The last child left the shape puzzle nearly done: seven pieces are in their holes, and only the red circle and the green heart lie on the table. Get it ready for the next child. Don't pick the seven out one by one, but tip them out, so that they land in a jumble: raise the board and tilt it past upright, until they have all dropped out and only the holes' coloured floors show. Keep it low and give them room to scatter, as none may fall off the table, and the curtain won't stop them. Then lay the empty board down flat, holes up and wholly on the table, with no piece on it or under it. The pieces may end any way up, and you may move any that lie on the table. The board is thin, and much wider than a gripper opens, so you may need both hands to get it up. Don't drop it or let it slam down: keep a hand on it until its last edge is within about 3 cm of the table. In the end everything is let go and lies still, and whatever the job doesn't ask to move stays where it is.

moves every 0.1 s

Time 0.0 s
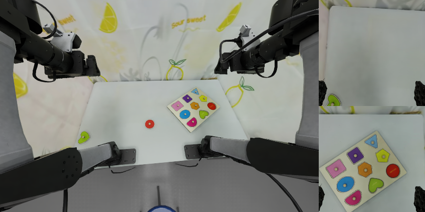C561 R572569331499588548600499504094 L433570322497588548599498510094

R502511497497505500460 L500497500
R504522494495510500460 L500494500502500500500
R506534490492516501465 L500488500504500500500
R506535488493519500485 L500481500506500500500
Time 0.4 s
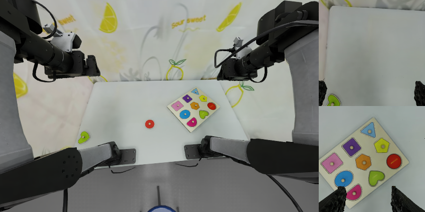C561 R573579329502592538600500495045 L433569322497587548599498510094

R505521491497516500492 L500480500506500500500
R506521492498517500500 L500474500508500500500
R507525492497519500500 L501471499508500500500
R505523492498516500500 L502475498507500499500
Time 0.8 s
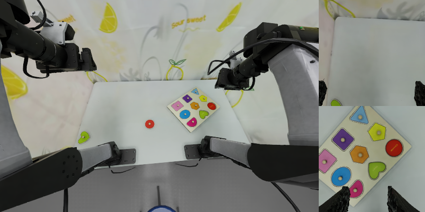C561 R574588326506595531598500481041 L432564323495584554599499511094

R505525492497517501500 L503474497507501498500
R506527493497519501500 L503475496507501498500
R505522493498517501500 L503477496506501498500
R506526492497518502500 L504475496507501498500
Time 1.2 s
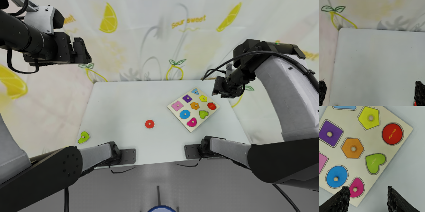C561 R576599322509597521593499465041 L432555323494578562599499511094

R507529492496519502500 L504475496507501498500
R506525492496517502500 L504479497505501498500
R507528491496518502500 L504480497505501498500
R509532491495520503500 L504481497505501498500
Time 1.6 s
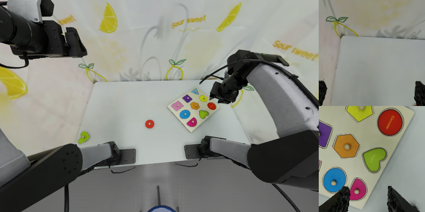C561 R576607320509598516588500453041 L432549323493574566599500511094

R508529491495518503500 L504485497504501497500
R507531491494518504500 L504487496503501497500
R507533493495519505500 L504490496502501497500
R505531492495517505500 L503492497502501498500
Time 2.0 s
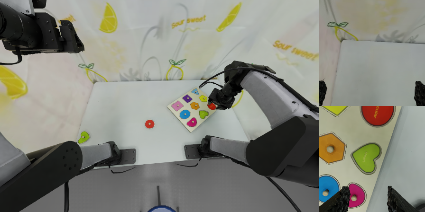C561 R579617317508599507579498439041 L432545323493572569599499510094

R503529493495515505500 L503494497
R501524495497513505500 L503495497
R501523495497512506500 L503495497
R500521494497511506500 L503495497
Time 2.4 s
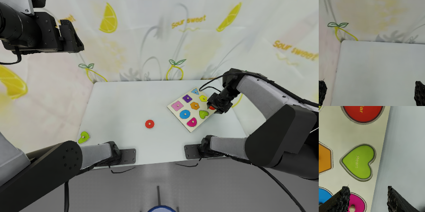C561 R581626315506600502570497428041 L432545323493572570599499510094

R498516495497509505500 L503495497
R497513496498507505500 L503496497
R497512496498506504500 L502499498
R497512495498506504500 L502500498
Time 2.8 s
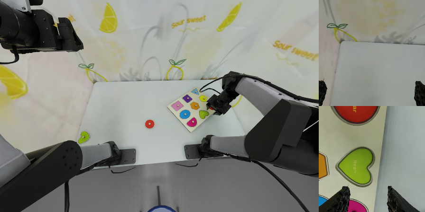C561 R581630314504600501566498425041 L432544323494571570599498510094

R497512494497505504500 L502499498
R497512494497505504500 L501499498
R497511494497505504500 L501499498
R496508494498504504500
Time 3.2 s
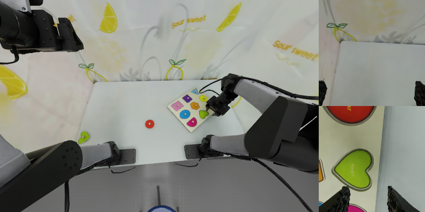C561 R582633314503600500564498423041 L432544323494571570599498510094

R496505495498503504500
R496503495498503503500
R496503495498502503500
R496503494497502503500
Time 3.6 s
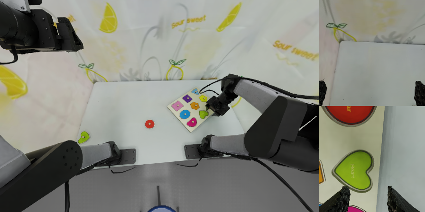C561 R582633314503600501563499422041 L433544323495571570599498510094

R496503494497502503500
R496503494497502503500
R496503494497502503500
R496502494497502503500
R496502494497502503500
R496502494498502503500
R496502494498502503500
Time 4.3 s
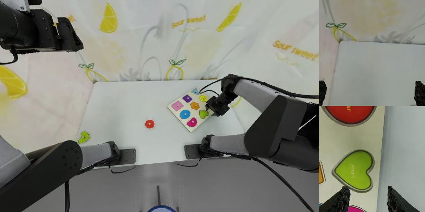C561 R581633314502600500563499422041 L433544322495571570599497510094

R496502494498502503500
R497502494498501502500
R497501494498501502500
R497501494498501502500
R497501494498501502500
R497501494498501502500
R497501494498501502500
R497501495498501502500
R497500495
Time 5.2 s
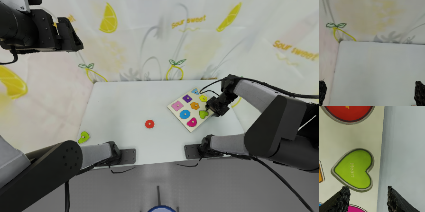C561 R581634314501600500562499422041 L433544322495571570599497510094

R498500496
R498500496
R498500496
R498500496
R498506495497501501500
R498512494497502501500
R499519493497502502500
R500521496498502501500
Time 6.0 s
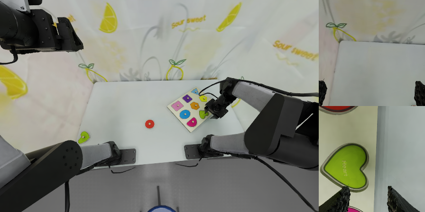C561 R580637311499600496561497421041 L433544322495571570599497510094

R502516502
R502513506
R502511507503501499500
R502512506
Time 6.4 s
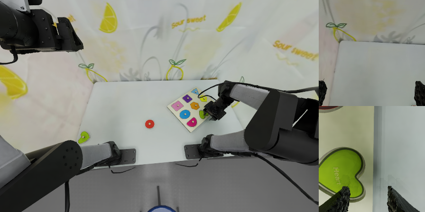C561 R580642310499600495560497420041 L433544322495571570599497510094

R502511506
R502511506
R501508506
R501507505
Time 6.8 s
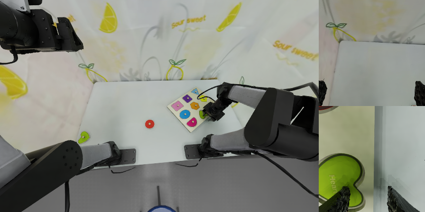C561 R580644310499600495560497420041 L433544322495571570599497510094

R501506505
R501507505
R501507504
R501507504
R501507504
R501507504
R501507503
R501507504
R501507504
R501507504
R501507504
R501507504501500500495
R501507503501500500495
R501507503501500500490
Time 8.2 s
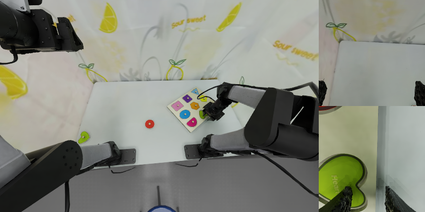C561 R580644311498600496560498420035 L433544322495571570599497510094

R502507502500500499490
R502507501500500499490
R504507500499500498490
R504507499499500497490
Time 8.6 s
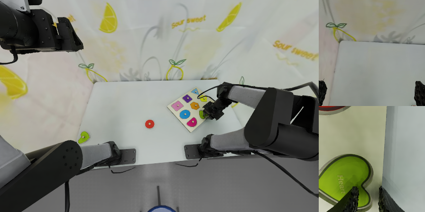C561 R579644312497600498560500420021 L433544322495571570599497510094

R504507499499500497490
R505506500499499497490
R504506500499499497492
R502506500499499498493
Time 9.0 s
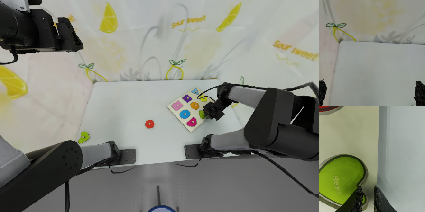C561 R580644311497600497559499420014 L433544322495571570599497510094

R502506500499499498495
R502506501499499498495
R502506501500500498505
R502506501
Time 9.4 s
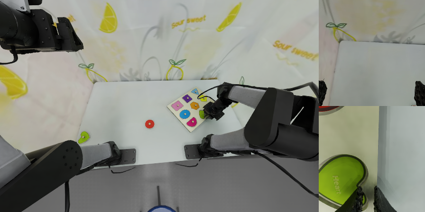C561 R580644311497600497559499420014 L433544322495571570599497510094

R503506501
R502506500
R502506500
R502506500
R502506500
R502506500
R501497500500500498490
R500487499501500498490
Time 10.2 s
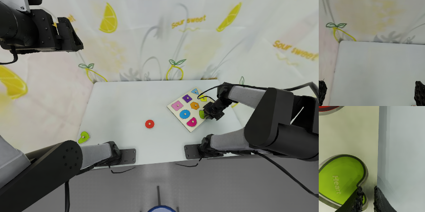C561 R580644311497600497559499420014 L433544322495571570599497510094

R500477502501498497490
R500466503501497497490
R498457510500492496490
R495452517501487496490
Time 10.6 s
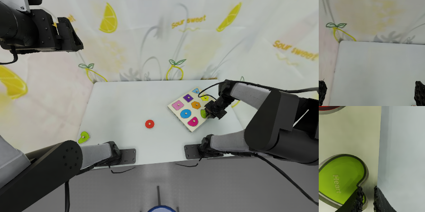C561 R580638311500600494561495421014 L433544322495571570599497510094

R489456524500479495490
R485462524498474494490
R479468527495467492490
R475472530493462490490
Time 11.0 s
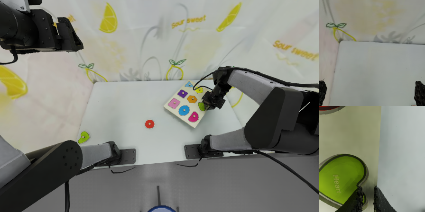C561 R574628320507600493579490439014 L433544322495571570599497510094

R467471537493456488490
R462468542494452486490
R451464546496446484490
R443461548498442482490
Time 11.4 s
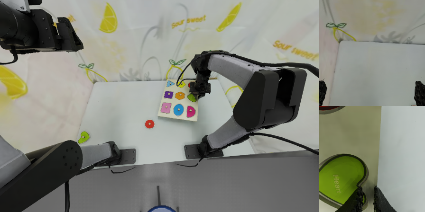C561 R561622333519598495595480477014 L433544322495571570599497510094

R432458544500439479490
R426456541502438477490
R420453534506438476490
R417451529509439476490
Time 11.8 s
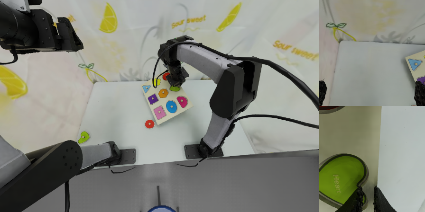C561 R529610349533592520582462543014 L433544322495571570599497510094

R413448520514439476490
R409446515517439477490
R406444505522439480490
R402443502526438484490
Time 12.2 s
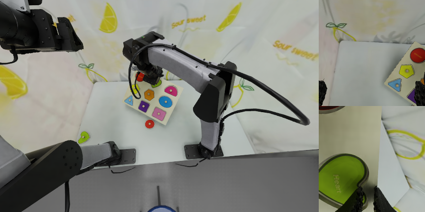C561 R498599349524583551534444576014 L433544322495571570599497510094

R401441495530438490490
R399435491534438497490
R403429482536439506490
R405418475537438514490
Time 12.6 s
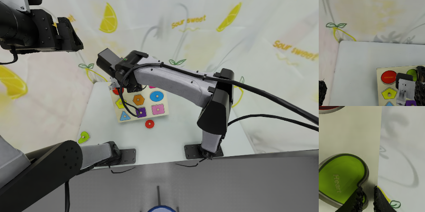C561 R470596341490572568478431569014 L433544322495571570599497510094

R409413470535438523490
R410410466533436530490
R420414463530438535490
R427414461528440538490
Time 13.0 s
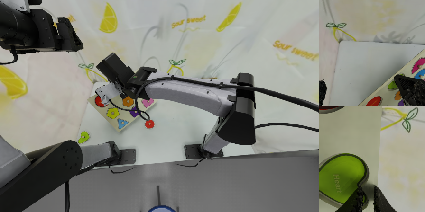C561 R453592332448561560457421543014 L433544322495571570599497510094

R441414462526445542490
R452411465524449545490
R467410473521456547490
R475409475520461548490
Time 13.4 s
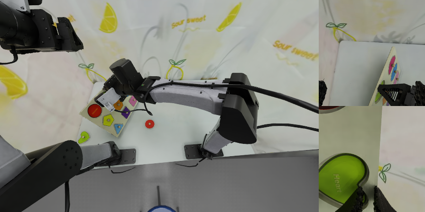C561 R440590322411539525465408520014 L433544322495571570599497510094

R483413478518467548490
R490424479517471546490
R498437483515478542490
R505445486513483539490
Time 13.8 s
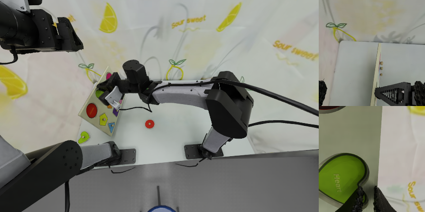C561 R437585320401512505489401512014 L433544322495571570599497510094

R510445488512489538490
R513443489513493538490
R515442490513496536490
R516445492513497535490
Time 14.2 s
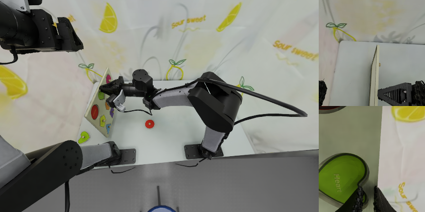C561 R439586319400493500507401513014 L433544322495571570599497510094

R516447493513498533490
R517451494512499531490
R517453493511500528490
R517454492511500526490
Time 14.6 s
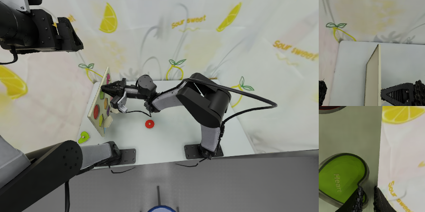C561 R441585319402480499520403512014 L433544322495571570599497510094

R515454493511500524490
R514458494510501521490
R513462495509501518490
R511465496508501516490
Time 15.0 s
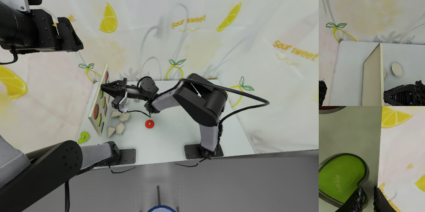C561 R442582318404472498527404509014 L433544322495571570599497510094

R510467496508502514490
R510469497508502513490
R509470497507502513490
R509470497508502513490
